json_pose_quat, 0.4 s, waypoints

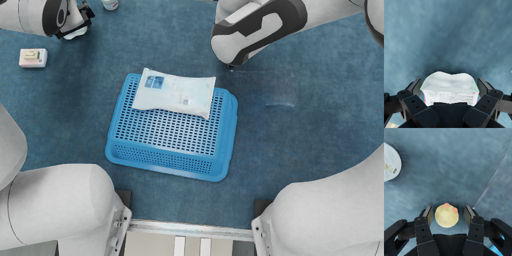R 482 -71 22, -1 -2 -100, -86 -51 2, 50. L 535 406 26, 14 14 -98, -58 81 3, 85. Camera 1 2 804, 30 2 -95, 7 -100 0
{"right": {"position": [0.482, -0.071, 0.022], "rotation": [0.010, 0.869, -0.495, 0.000], "gripper": 0.050}, "left": {"position": [0.535, 0.406, 0.026], "rotation": [0.090, -0.304, 0.947, 0.043], "gripper": 0.085}}

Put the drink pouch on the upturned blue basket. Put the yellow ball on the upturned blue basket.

{"right": {"position": [0.483, -0.068, 0.022], "rotation": [-0.001, 0.869, -0.495, 0.003]}}
